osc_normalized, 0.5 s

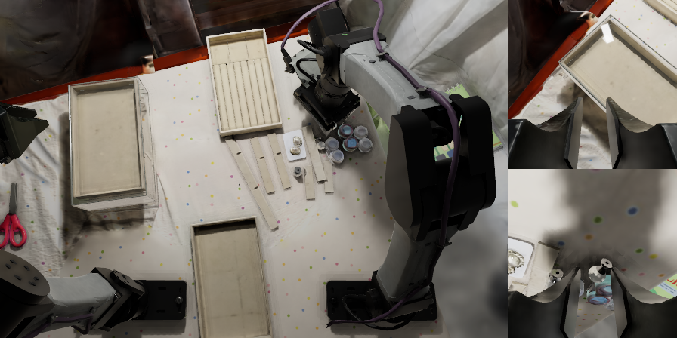R 347 -154 14, 2 3 -100, 63 -78 -1, 32. L 298 368 170, 70 -54 -46, -61 -79 -1, 25. Camera 67 5 771, 24 0 -97, 0 -100 0

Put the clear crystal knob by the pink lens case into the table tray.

[0.001, -0.003, 0.000, 0.001, 0.002, 0.006, 0.26, 0.000, 0.000, 0.000, 0.000, 0.000, 0.000, 0.41]
